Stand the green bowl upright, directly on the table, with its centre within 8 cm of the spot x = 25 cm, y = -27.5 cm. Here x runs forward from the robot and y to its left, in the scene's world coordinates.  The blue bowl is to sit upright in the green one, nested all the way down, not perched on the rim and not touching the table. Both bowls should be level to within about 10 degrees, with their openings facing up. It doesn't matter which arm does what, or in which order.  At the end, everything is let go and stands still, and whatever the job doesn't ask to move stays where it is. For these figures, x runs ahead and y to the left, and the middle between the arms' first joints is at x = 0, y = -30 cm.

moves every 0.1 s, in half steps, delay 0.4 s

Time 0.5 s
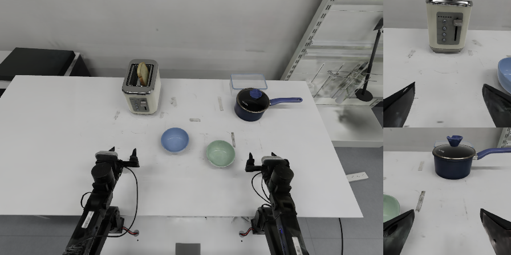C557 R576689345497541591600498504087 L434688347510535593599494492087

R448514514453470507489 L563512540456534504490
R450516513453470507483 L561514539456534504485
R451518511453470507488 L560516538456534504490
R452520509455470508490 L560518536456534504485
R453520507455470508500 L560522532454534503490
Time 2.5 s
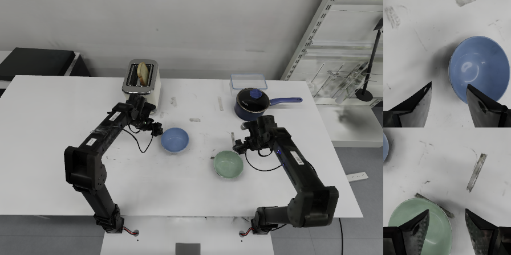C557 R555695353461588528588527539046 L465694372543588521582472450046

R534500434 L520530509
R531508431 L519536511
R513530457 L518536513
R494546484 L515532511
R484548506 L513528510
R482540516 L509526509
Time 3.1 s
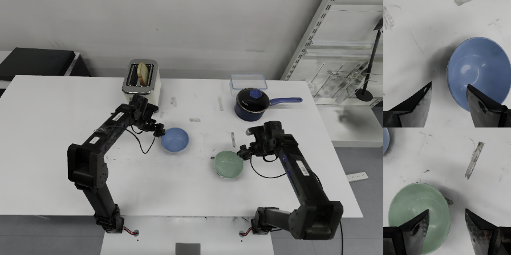C557 R559694345461587528588527539046 L468697372544588520581471449046

R488530517 L505522509
R494526513 L504518506
R499516508501504498491 L502512505502496501491
R500508504501504498491 L501508503502496501491
R503504503501504498460 L498504504502496501460
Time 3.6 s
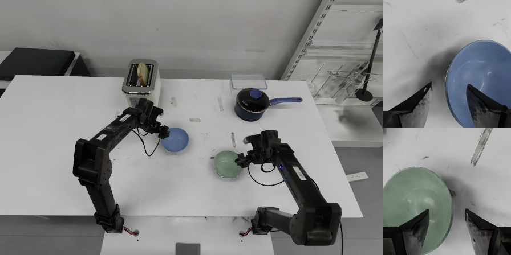C557 R557704342460587527587528541046 L471704374544588520581471448046

R504504502501502498462 L497502503499498502462
R504502500501502498477 L497502503499498502476
L497502501
hold
hold
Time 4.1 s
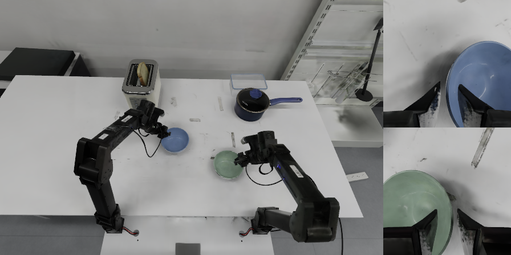C557 R556706343460587528587528540014 L472705374544588520581471449014

hold
R502490501 L497484501
R500480500 L497468501
R490464502 L491436500
R479456502 L485414500
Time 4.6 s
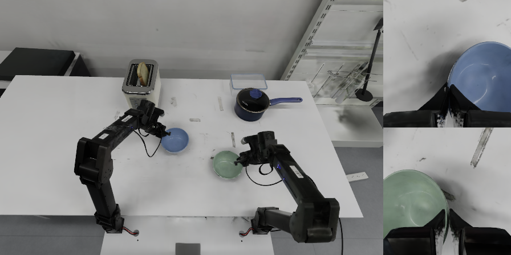C557 R556706343460587528588527540004 L472706374543588520582472450003

R471462500 L475406497
R468470499 L470412493
R478482499 L472430489
R491490500 L476442489
R497496501 L489468491
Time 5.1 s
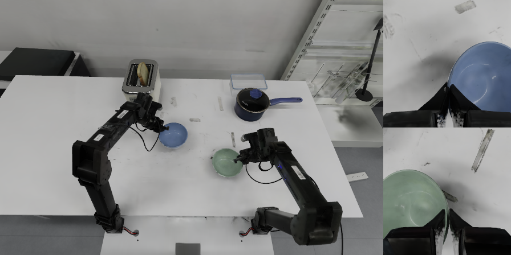C557 R555701344462588529588526540004 L470694376542588522583473450003

R496494500 L499486493
R496494500 L503496493
R496494500 L504496495
R497496501 L505496498
R497496501 L503496499
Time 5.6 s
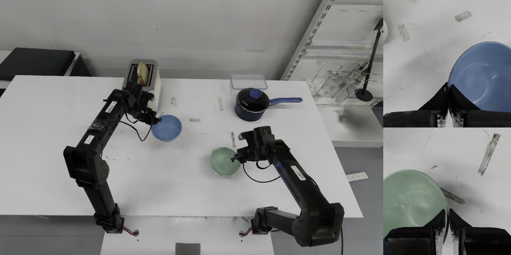C557 R552698343462588528588526539004 L464681376541588521583473451003

R496498500
hold
hold
hold
hold
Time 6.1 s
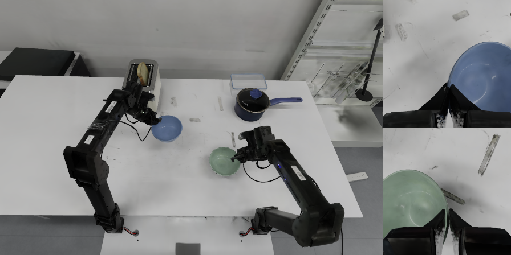C557 R552698343461588528588526539004 L464681375543588520582472450003

R479500502
R460498501
R427498506
R405498510
R389498513501508498498
R388498515501510498498
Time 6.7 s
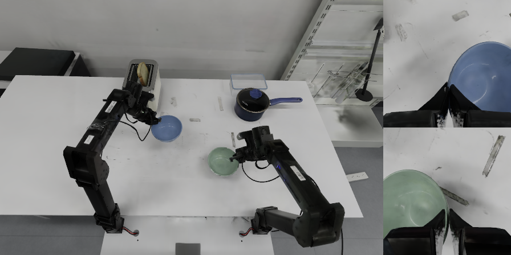C557 R549697343460587528587527540004 L464681375543588520582472450003

R400506516503510499498
R415514514503510499498
R443530514503508499498
R461538513503506499498
R485536513503506497498
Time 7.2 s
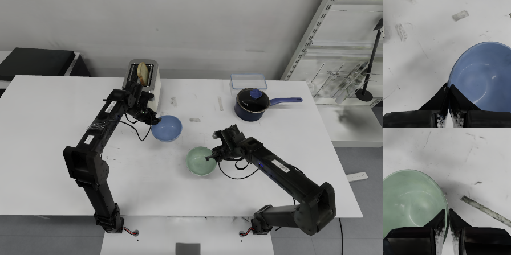C557 R524697343460588526587528541004 L464681375543588520582472450003

R494532508503504497498
R500518509503504497498
R503510508
R503504508503502497530
R504504506503502497530
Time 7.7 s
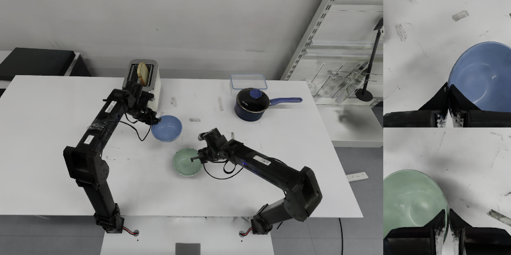C557 R512704344460588527588528539004 L464681375543588520582472450003

R506504505503502497521
R506506505
R505504502
R503502503
hold
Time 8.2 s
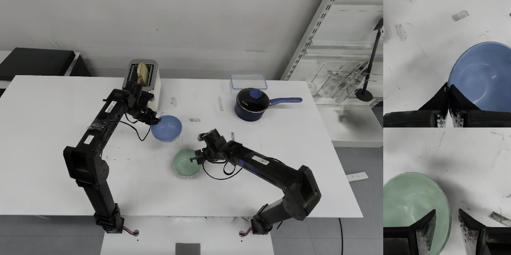C557 R512705345460587528588528538030 L464681375543588520582472450003

hold
hold
R509486495 L509502489
R516470490 L516504479
R534440478500500500505 L532508459
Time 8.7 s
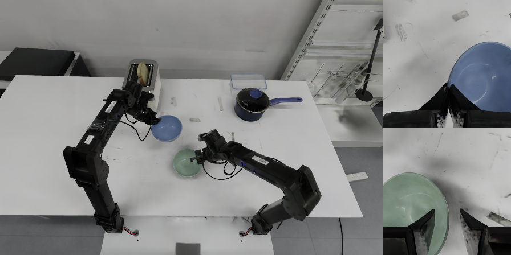C557 R512705345461587529588527538031 L464681375543588520582472450003

R547418473500502500505 L540512450
R580422475498502499506 L552516438
R607440478496502498500 L557518432
R624458479496502498500 L555516433
R621462480498500499500 L549514441504494500498
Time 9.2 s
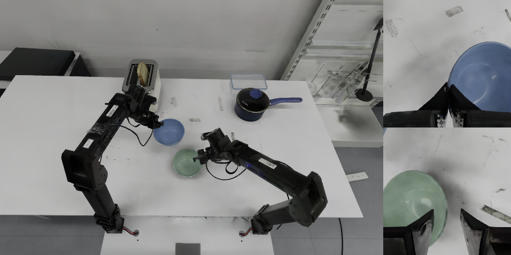C557 R516698343461587530589527537034 L468681369544588519581471449003

R605468482498498499505 L540512455504494500498
R590472481498496499505 L534510463502494501498
R567478484497496501505 L524508476
R550480486 L517506481
R525488489 L508504493
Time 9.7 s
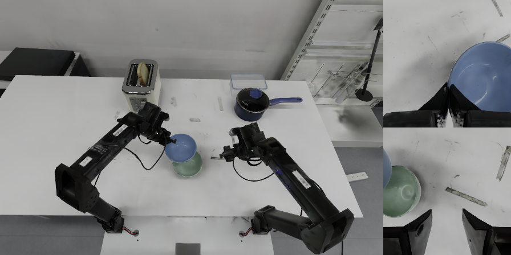C557 R542685340463587532591526532039 L481685353544588519580471448003

R505492494
R495494496 L498500505
R495494496 L498500504
R495494496 L498500504
R495494496
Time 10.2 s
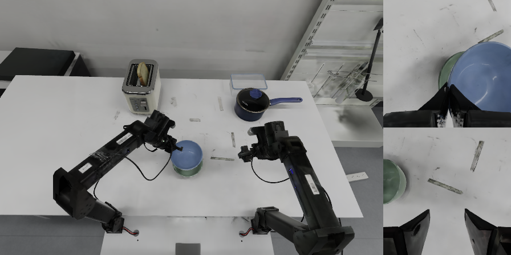C557 R556681339464588531591526532045 L486686347543588519581471449003

R497496497
hold
hold
hold
hold
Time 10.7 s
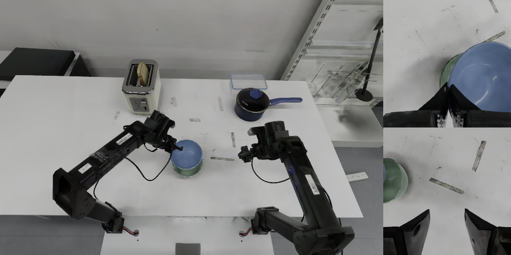C557 R556681338463588530591527533045 L486686347543588521582472450003

L505514498
L511528496499500497498
L511544496498500495498
L509550500496500494498
L508544501498500495498
L505538502
L503526503
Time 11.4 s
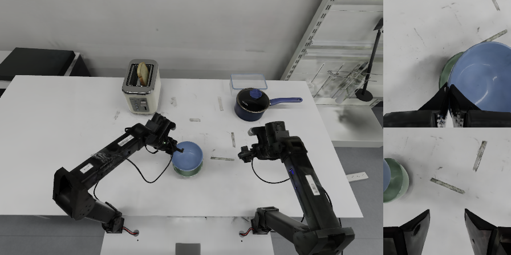C557 R556681338463588530590527533045 L487690346543588521582472450003

L504520502
L504510502
L502506501
hold
hold
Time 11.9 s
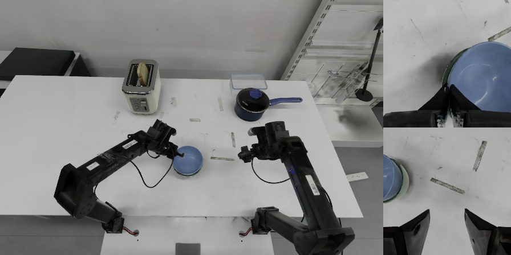C557 R556681338463588530590527533045 L487699346544587520581470450003

hold
hold
hold
hold
hold
L500500500500502500526
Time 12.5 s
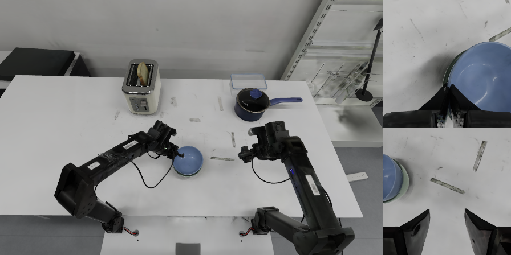C557 R556681338463588530590527533045 L488700346545587520581470450003

L500500500500502500526
L499500502500500500519
L497502503
L497502503
hold
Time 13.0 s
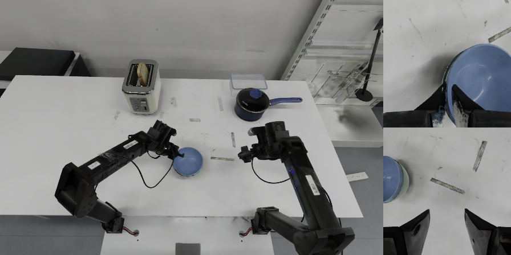C557 R556681338463588530590527533045 L488700346546587519581468450016

hold
L491484496
L481470494
L459444494500502500507
L443428494500502500507
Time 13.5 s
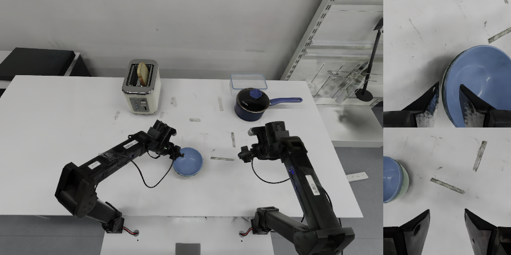C557 R556681338463588530590527533045 L488700346546587520581469450027

L434428496500502500512
L434438496498504499508
L444456499497504501513
L457466498498504499509
L477482496498504499505
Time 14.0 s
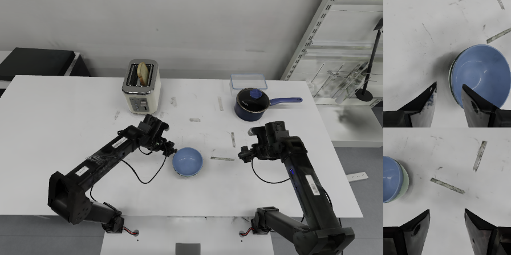C557 R556681338463588530590527533045 L479689347545587521582469451035

L494492495
L502496495
L503496497
L503496497
L503498497
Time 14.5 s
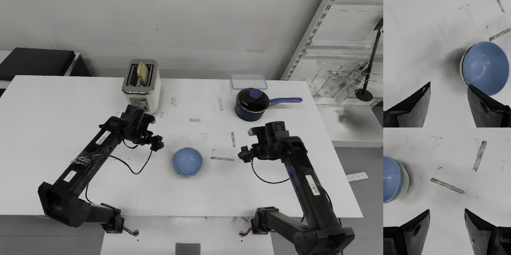C557 R556681338463588530590527533045 L469681348544587520582470451049

hold
hold
hold
hold
hold
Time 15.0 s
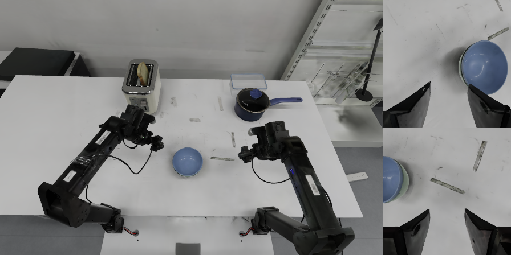C557 R556681338463588530590527533045 L469681347545587520581469450049

hold
hold
hold
hold
hold
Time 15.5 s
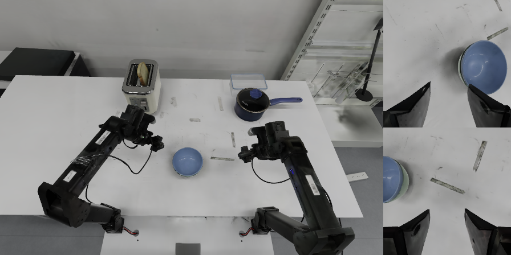C557 R556681338463588530590527533045 L469681347545587519581469450049

hold
hold
hold
hold
hold
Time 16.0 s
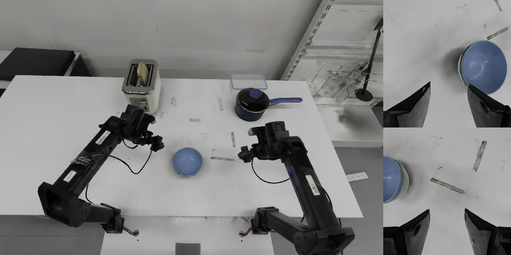C557 R556681338463588530590527533045 L469681347545587519581469450049

done
